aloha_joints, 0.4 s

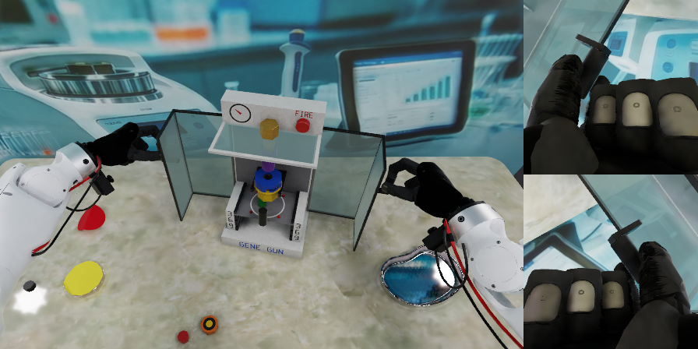R joints -89 -39 75 -94 -6 -5 -6, 540 -282 221, 48 81 -34, -86 51 -1, 15, tips -31 -113 210, -32 -150 208, -15 -109 143, -2 -110 132, 8 -111 124. L joints 51 -62 -73 -45 23 -40 -21, 641 210 219, 10 -94 -32, 99 11 1, 15, tips -21 114 208, -22 151 206, -10 112 139, 3 112 130, 13 114 120. Camera 74 -14 715, 70 0 -72, -1 -100 0
[0.884, -1.078, -1.266, -0.781, 0.397, -0.695, -0.364, 0.17, -0.021, 0.114, 0.208, -0.022, 0.151, 0.206, -0.010, 0.112, 0.139, 0.003, 0.112, 0.130, 0.013, 0.114, 0.120, -1.557, -0.686, 1.306, -1.642, -0.108, -0.095, -0.100, 0.16, -0.031, -0.113, 0.210, -0.032, -0.150, 0.208, -0.015, -0.109, 0.143, -0.002, -0.110, 0.132, 0.008, -0.111, 0.124]

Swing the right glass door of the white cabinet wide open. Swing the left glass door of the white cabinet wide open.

[0.754, -1.116, -1.229, -0.583, 0.434, -0.789, -0.371, 0.00, -0.021, 0.115, 0.208, -0.022, 0.151, 0.206, -0.010, 0.112, 0.139, 0.003, 0.112, 0.130, 0.013, 0.114, 0.120, -1.479, -0.689, 1.280, -1.568, -0.106, -0.142, -0.037, 0.00, -0.032, -0.113, 0.210, -0.032, -0.150, 0.208, -0.015, -0.109, 0.143, -0.002, -0.110, 0.132, 0.008, -0.111, 0.124]
